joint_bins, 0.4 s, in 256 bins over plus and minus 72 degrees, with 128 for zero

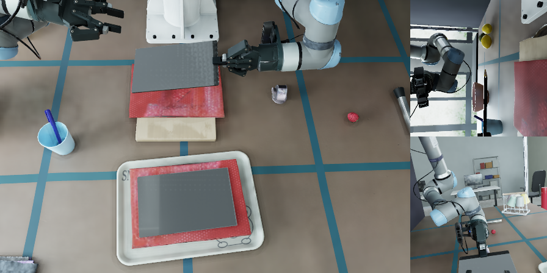R joints 31 -84 104 12 111 24, 320 -148 292, 8 97 -24, 98 -12 -14, 40. L joints -27 -106 -105 -11 -249 253, 333 94 160, -3 -99 -12, 0 12 -99, 5. Camera 850 2 799, -41 7 -91, 6 100 5

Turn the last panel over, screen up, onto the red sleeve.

128 128 129 127 129 199 114 130 123 128 146 127 134 0
